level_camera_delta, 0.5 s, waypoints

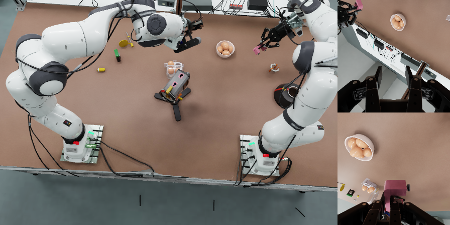R 541 1048 819, -65 73 -22, 53 22 -82, 13. L 135 826 742, 49 67 55, -81 59 0, 46. Camera 1276, 1 93 36, 100 -1 0

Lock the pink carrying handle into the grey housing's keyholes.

R419465489493522516487 L519518515499500496499
